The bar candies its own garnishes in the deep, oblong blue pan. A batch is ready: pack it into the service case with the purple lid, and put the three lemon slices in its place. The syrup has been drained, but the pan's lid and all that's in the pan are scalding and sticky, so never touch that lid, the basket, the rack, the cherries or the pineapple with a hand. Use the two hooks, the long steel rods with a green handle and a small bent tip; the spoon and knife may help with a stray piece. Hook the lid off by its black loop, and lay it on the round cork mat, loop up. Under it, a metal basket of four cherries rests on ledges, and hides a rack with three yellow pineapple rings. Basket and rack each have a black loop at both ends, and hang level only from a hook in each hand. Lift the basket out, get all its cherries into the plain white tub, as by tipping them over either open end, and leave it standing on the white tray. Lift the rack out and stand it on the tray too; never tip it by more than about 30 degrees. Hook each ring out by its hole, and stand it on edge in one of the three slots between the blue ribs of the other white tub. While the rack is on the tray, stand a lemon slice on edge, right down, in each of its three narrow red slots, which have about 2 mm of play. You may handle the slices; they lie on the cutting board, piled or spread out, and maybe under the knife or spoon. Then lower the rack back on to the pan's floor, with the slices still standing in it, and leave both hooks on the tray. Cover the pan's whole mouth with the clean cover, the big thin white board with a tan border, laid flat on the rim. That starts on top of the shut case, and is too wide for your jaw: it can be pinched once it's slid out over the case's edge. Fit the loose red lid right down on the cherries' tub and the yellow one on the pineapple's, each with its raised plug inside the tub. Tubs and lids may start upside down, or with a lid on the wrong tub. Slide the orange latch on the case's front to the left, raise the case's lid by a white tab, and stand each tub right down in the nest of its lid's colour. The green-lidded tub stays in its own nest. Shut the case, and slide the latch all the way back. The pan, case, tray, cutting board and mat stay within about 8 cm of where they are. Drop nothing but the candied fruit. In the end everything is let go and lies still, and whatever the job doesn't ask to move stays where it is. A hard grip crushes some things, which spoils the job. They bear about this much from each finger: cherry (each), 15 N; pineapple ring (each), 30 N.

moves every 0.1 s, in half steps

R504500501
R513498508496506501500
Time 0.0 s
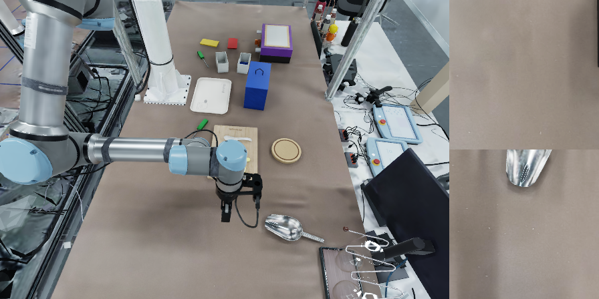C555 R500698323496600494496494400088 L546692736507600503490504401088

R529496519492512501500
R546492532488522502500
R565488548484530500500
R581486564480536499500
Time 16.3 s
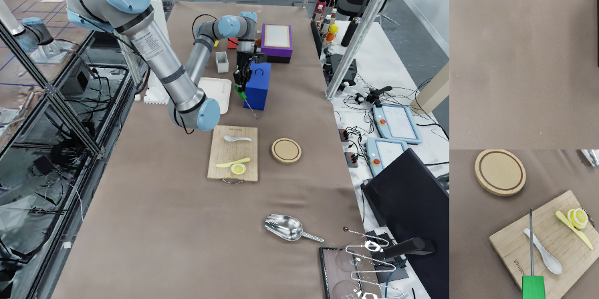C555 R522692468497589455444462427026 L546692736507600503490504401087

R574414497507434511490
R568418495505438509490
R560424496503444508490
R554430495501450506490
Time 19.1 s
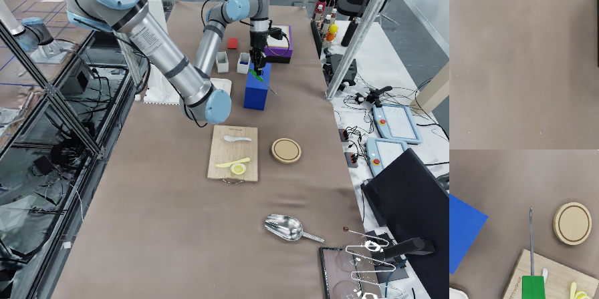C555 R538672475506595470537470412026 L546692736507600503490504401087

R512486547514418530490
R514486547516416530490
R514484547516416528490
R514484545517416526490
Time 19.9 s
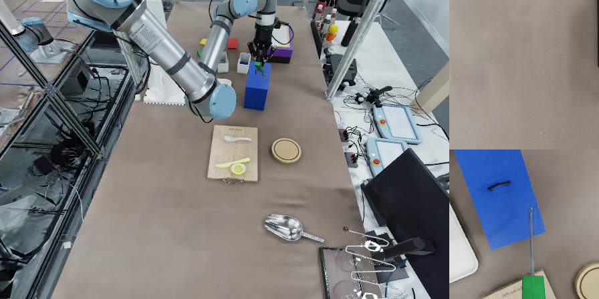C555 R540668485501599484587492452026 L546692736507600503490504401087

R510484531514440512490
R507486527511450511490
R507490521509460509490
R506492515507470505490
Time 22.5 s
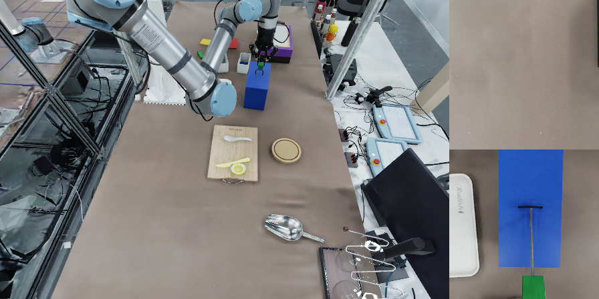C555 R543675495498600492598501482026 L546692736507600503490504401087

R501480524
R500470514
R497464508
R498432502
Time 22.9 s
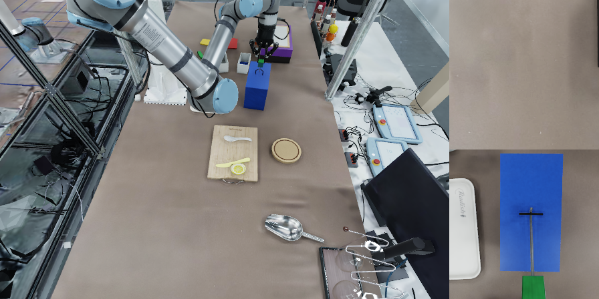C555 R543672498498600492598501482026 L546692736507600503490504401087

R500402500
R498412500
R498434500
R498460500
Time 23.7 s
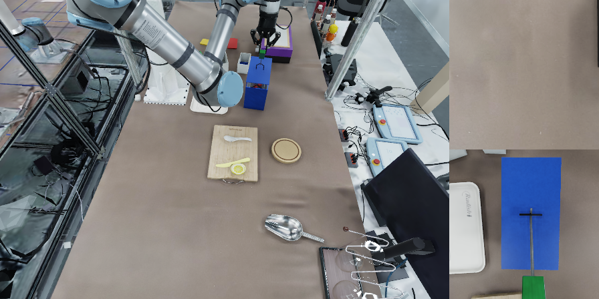C555 R543660498498600492598501482026 L546692736507600503490504401087

hold
hold
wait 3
R507472479
R515442456
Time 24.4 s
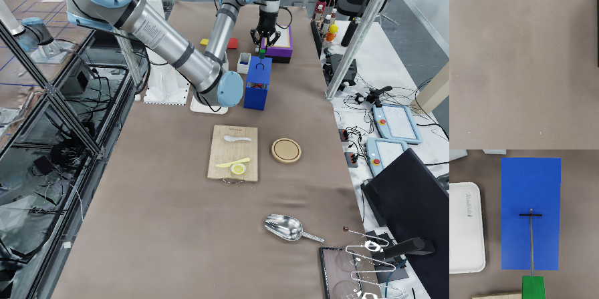C555 R543659497498600492598501482026 L546692736507600503490504401087

R520414435
R524394422
R526384416
R525378414
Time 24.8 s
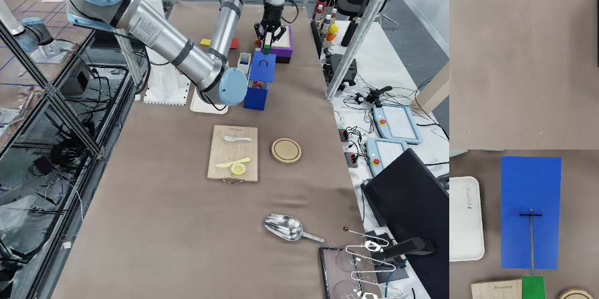C555 R546648489498600492598501482026 L546692736507600503490504401087

R520406435
R512436454
R507462475
R502482488
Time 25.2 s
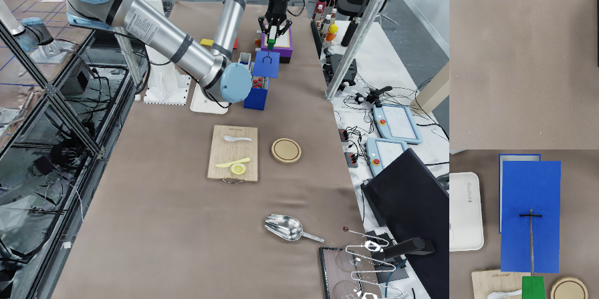C555 R548639482498600492598501482026 L546692736507600503490504401087

R501490494
R500496498
hold
hold
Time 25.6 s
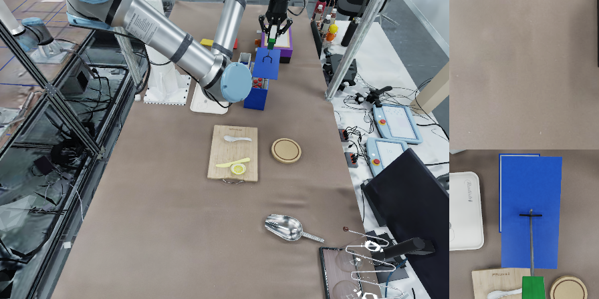C555 R548638482498600492598501482026 L546692736507600503490504401087

hold
R507508493
R530530470
R562566434
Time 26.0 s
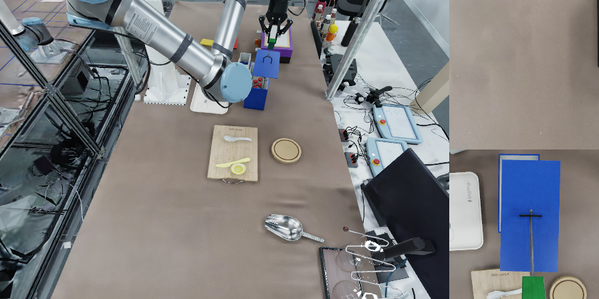C555 R549639481498600492598501483026 L546692736507600503490504401087

R596610383
R622652331
R600628352
R605654311
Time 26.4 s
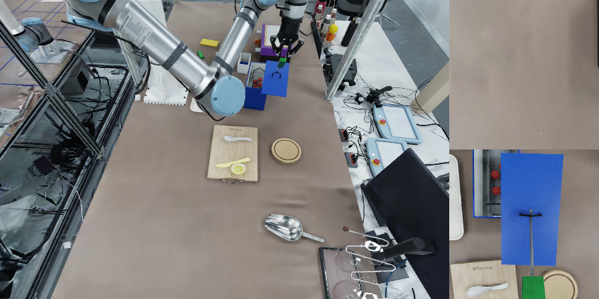C555 R562653466498600492598501483026 L546692736507600503490504401087

R574616354
R576644307
R573666261
R555638298
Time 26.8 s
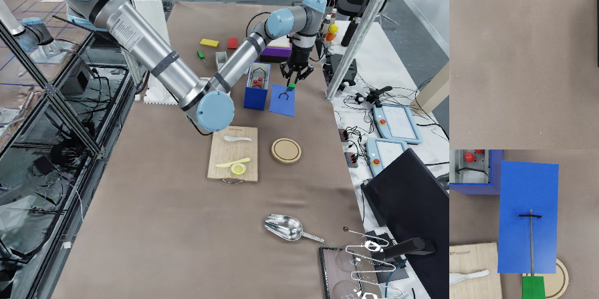C555 R572669444498600492598501483026 L546692736507600503490504401087

R544654261
R526614319
R516626292
R503628282
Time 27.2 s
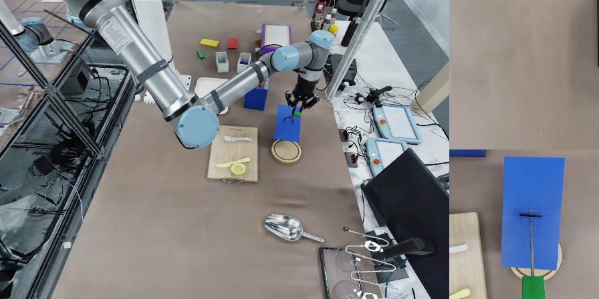C555 R576683422498600492598501483026 L546692736507600503490504401087

R498602325
R491596332
R487574369
R490552406
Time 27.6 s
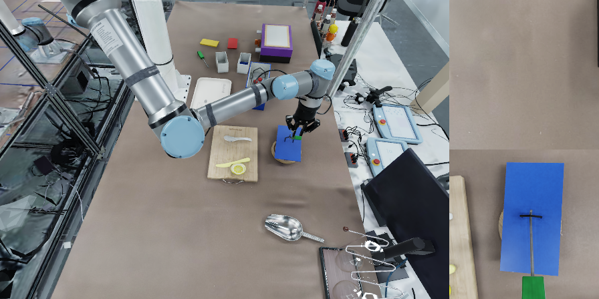C555 R576696399498600492598501483026 L546692736507600503490504401087

R492534438
R494520465
R496512480
R497506488
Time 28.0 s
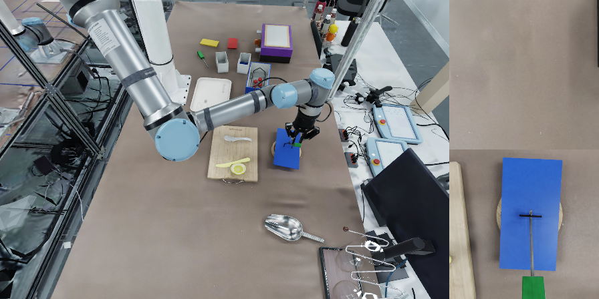C555 R575699394498600492598501483026 L546692736507600503490504401087

R497504492
R497504494
R497504494
R497504494
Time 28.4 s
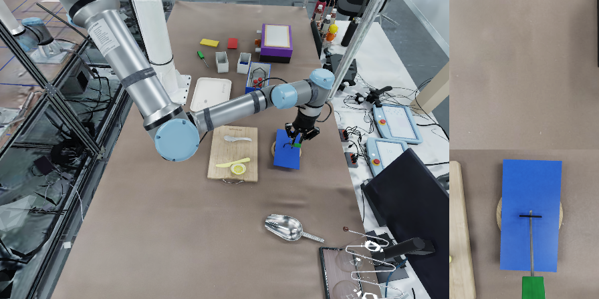C555 R575699394498600492598501483026 L546692736507600503490504401087

R497504494
R499502496
hold
hold
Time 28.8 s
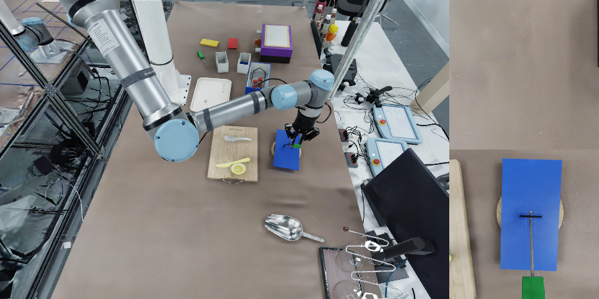C555 R575700393498600492598501482026 L546692736507600503490504401087

hold
hold
hold
hold
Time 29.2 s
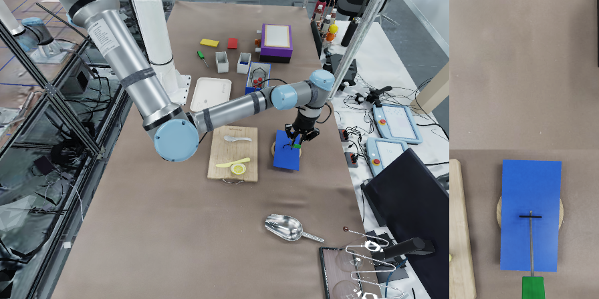C555 R575700393498600492598501482026 L546692736507600503490504401087

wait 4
R500508502
R500516502
R498524502
R498530502
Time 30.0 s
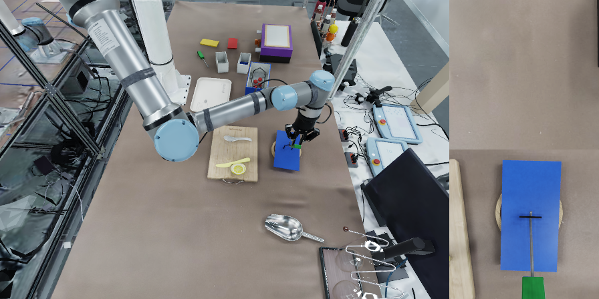C555 R575700393498600492598501482026 L546692736507600503490504401087

R496528502
R496528501
R496528501
R496526501
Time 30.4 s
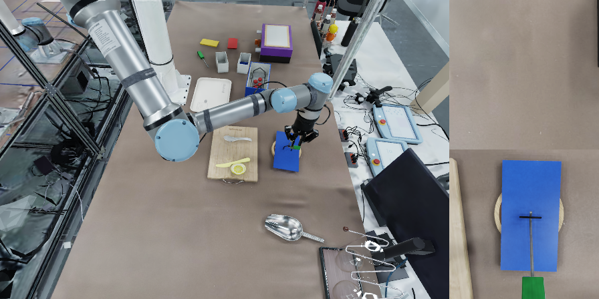C555 R575703394498600492598500482026 L546692736507600503490504401087

R496526499
R496524499
R496522499
R496522499
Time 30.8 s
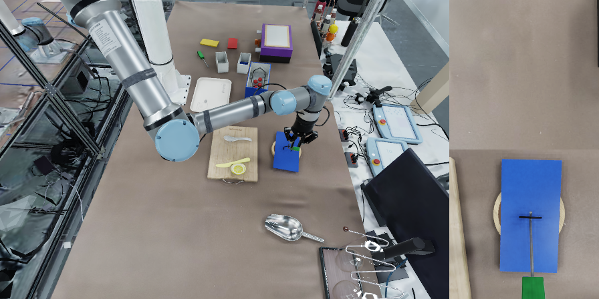C555 R575705394498600492598500482026 L546692736507600503490504401087

R496520499
R496520499
R496518499
R496516499
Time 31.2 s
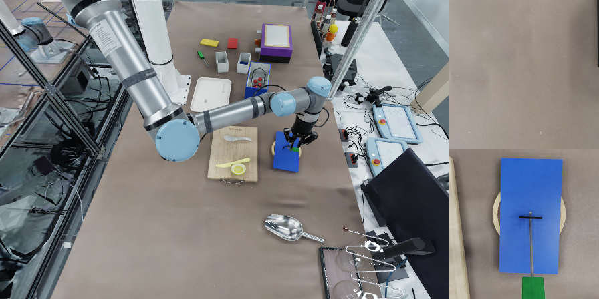C555 R575707394498600492598500482026 L546692736507600503490504401087

R496516499
R496514499
R496514499
R496514499
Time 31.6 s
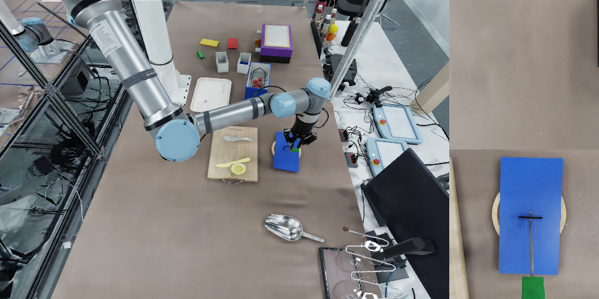C555 R575708394498600492598500482026 L546692736507600503490504401087

R496516499
R496516499
R494516499
R494514499
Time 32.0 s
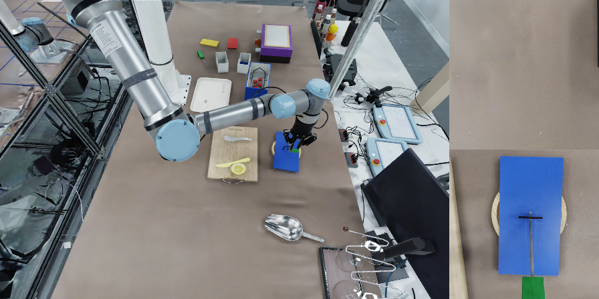C555 R575709394498600492598500482026 L546692736507600503490504401087

R494514499
R496514499
R496512499
R496510499
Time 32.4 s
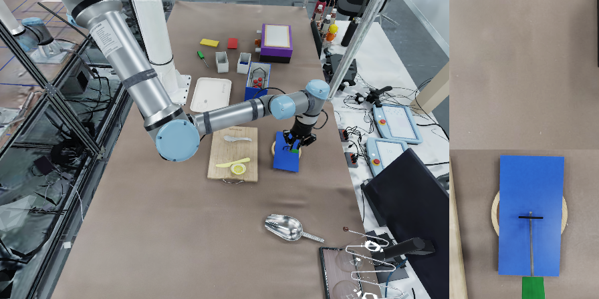C555 R575710394498600492598500482026 L546692736507600503490504401087

R496508499
R496506499
R496506499
R496506499
R496506499
R498504500
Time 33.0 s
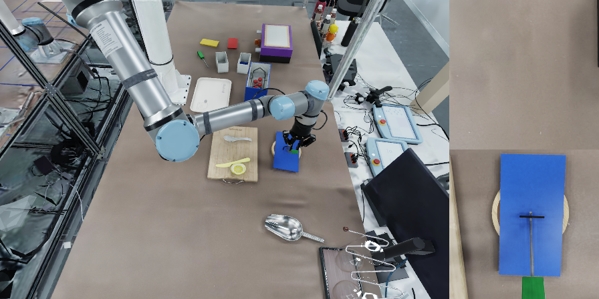C555 R575711394498600492598501482026 L546692736507600503490504401087

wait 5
R498496488
R497496476
R496496466
R495494462
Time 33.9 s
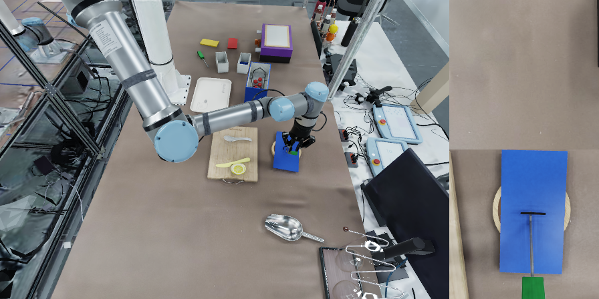C555 R574711392498600492598501482026 L546692736507600503490504401087

R495494462
R495494462
R496492470
R497492476
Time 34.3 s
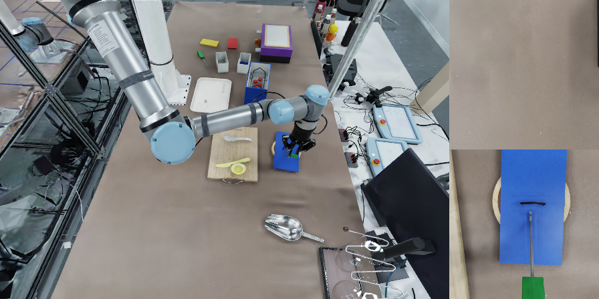C555 R573711388498600492598501482026 L546692736507600503490504401087

R498488484
R498486488
R499452492
R499420494
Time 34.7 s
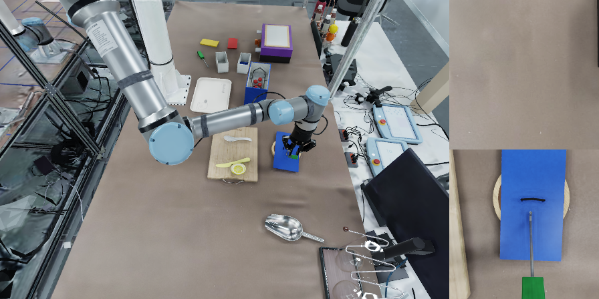C555 R573710386498600492598501482026 L546692736507600503490504401087

R499426496
R502440498
R502460500
R502476502
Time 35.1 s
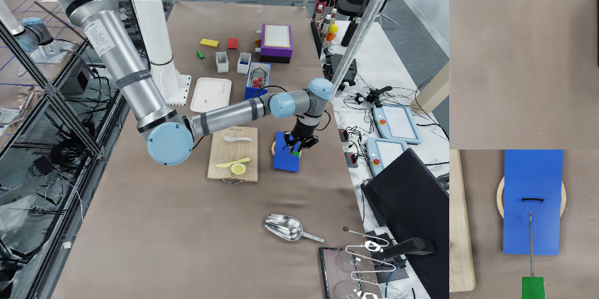C555 R573702386497600492598501482026 L546692736507600503490504401087

R502486502
R504490501
R504492501
R504492501
R504494501
R502494500
R502494500
R502496500
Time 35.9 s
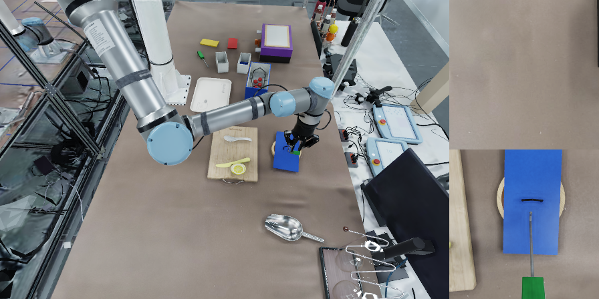C555 R573701386498600492598501482026 L546692736507600503490504401087

R502496500
R502496500
R502496500
R502496502
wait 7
L486470484506508499500
L472440467510518501500
L458412451516526500500
L448392440518530500500
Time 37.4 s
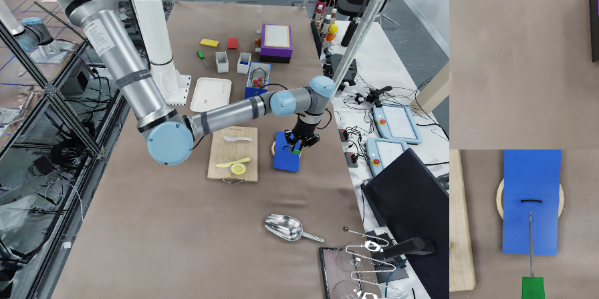C555 R573700386498600492598501482026 L544686733507600507484508402087

L441382435520534499500
L439378433522534499500
L453406449518526500500
L467436466512518500500
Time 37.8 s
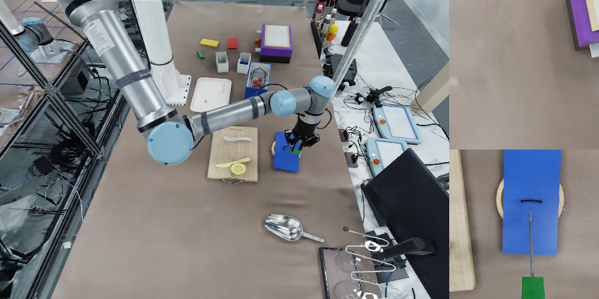C555 R573700386498600492598501482026 L538674726508599513473515405087

L479464480506510499500
L489482491504506499500
L493492495
L498496498
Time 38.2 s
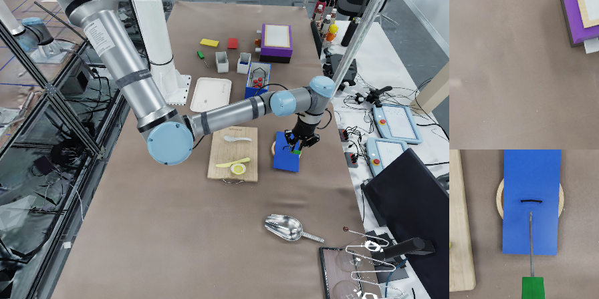C555 R573700386498600492598501482026 L536669724509598516469518407087

hold
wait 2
L500502498
L503512494504504501500
L506530485508510501500
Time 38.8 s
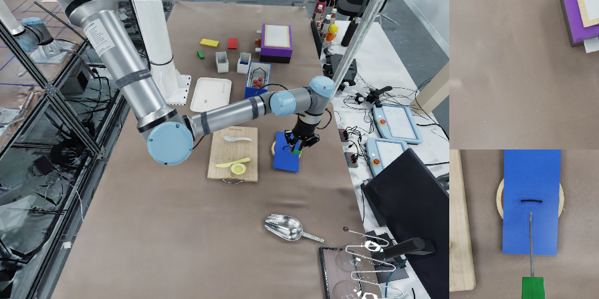C555 R573700386498600492598501482026 L536670724509598516468518407087

L511550474512518500500
L514572464516526500500
L516594450520534499500
L516614435524540497500
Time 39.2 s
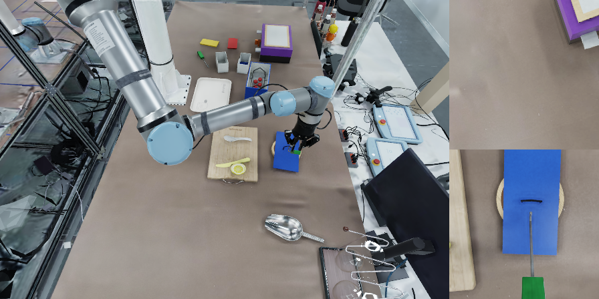C555 R573700386498600492598501482026 L537677720511597522459524412087

L514630418524548495500
L509644398523554491500
L501654377521560489500
L486660357514564486500
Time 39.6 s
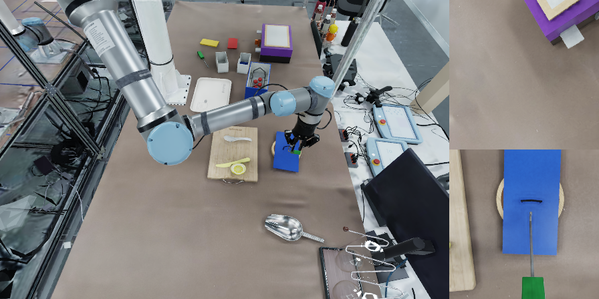C555 R573700386498600492598501482026 L539691710518594528444533424087

L467664337508566483500
L447662317499566480500
L421658302489566479500
L430618346488550483500
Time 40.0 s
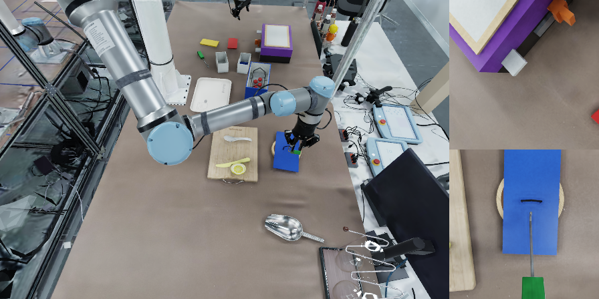C555 R573700386498600492598501482026 L534713687534591522426540446087

L407608338480548484500
L384598333474548485500
L354592319464548486500
L325582310456548489500
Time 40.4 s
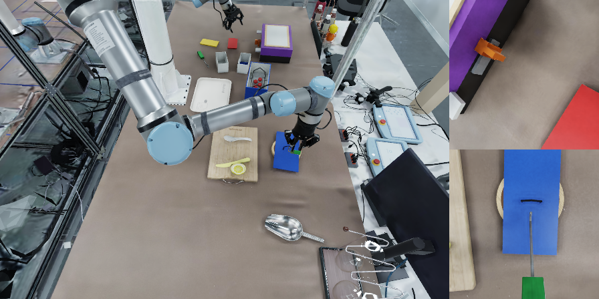C555 R573700386498600492598501482026 L521726666543590505419541458087

L357556355463536493500
L342542363457532497500
L331526374454526502500
L313512376446524507500
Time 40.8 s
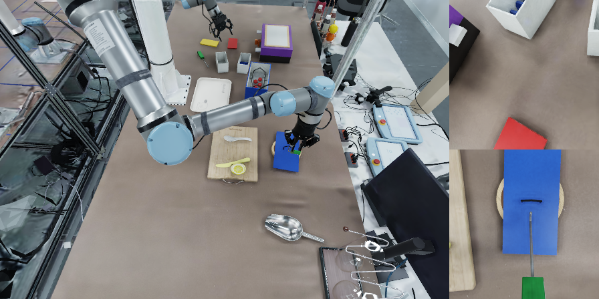C555 R573700386498600492598501482026 L502732648544588482414535464087

L302498384443520511500
L302484400441516515500
L310472417444510519500
L327464437448506521500
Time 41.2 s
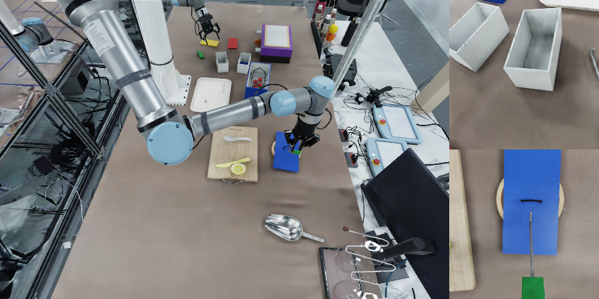C555 R573700386498600492598501482026 L478731634537583458409522464087

L349460455452502522500
L371460468459500523500
L397464479466498520500
L420470488474496517500
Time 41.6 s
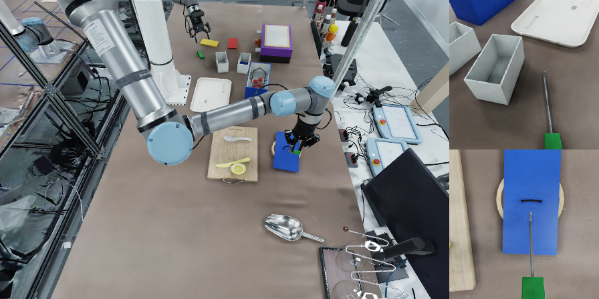C555 R573700386498600492598501482026 L463727629530578445408508462087

L445478493482496514500
L466486498489498509500
L482494500495498505500
L490498503
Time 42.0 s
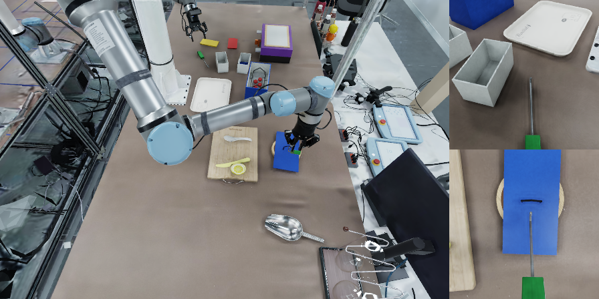C555 R573700386498600492598501482026 L456724628526575439408500460087

L496500502
hold
hold
hold
